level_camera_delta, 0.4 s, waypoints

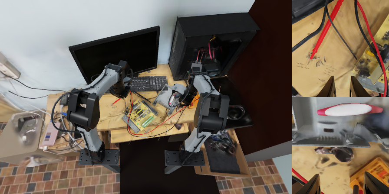R 240 816 456, -11 99 3, 51 3 86, 49. L -132 786 466, -1 100 4, 94 2 -35, 19. Camera 893, 1 86 51, 100 -2 0

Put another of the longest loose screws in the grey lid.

R499520500501499498500 L463532489494501500501
